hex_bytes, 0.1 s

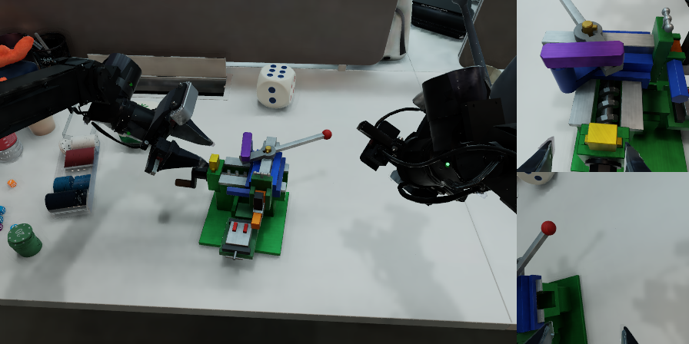R 183 419 400, -18 73 66, 82 47 -31, 46. L -96 483 496, 86 51 -4, -8 5 -100, 47. Camera 616, 0 73 68, 100 0 0

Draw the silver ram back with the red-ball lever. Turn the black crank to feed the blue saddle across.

81D7958FC8607E297E7AA7128467918187EE8A07BC
